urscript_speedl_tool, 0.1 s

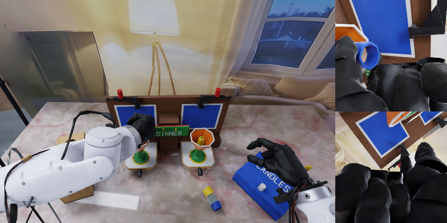R 243 450 296, -94 7 33, -33 9 -94, 9, tips -8 -140 175, -8 -161 177, -18 -134 104, -4 -136 98, 14 -135 95. L -106 499 409, -34 86 37, 70 -3 71, 28, tips 10 132 195, 9 174 183, 1 131 108, 14 131 99, 30 132 94. Camera 723, 0 70 71, 100 0 0

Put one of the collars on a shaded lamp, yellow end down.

speedl(in_tool([0.000, 0.000, 0.000, 0.00, 0.00, 0.00]), a=5) # right
rq_move(226) # right
set_thumb([0.000, 0.000, 0.000]) # right
set_index([0.000, 0.000, 0.000]) # right
set_middle([0.000, 0.000, 0.000]) # right
set_ring([0.000, 0.000, 0.000]) # right
set_little([0.000, 0.000, 0.000]) # right
speedl(in_tool([-0.007, 0.002, 0.004, -0.24, 0.00, 0.40]), a=5) # left
rq_move(255) # left
set_thumb([0.000, 0.000, 0.000]) # left
set_index([0.000, 0.000, 0.000]) # left
set_middle([0.000, 0.000, 0.000]) # left
set_ring([0.000, 0.000, 0.000]) # left
set_little([0.000, 0.000, 0.000]) # left
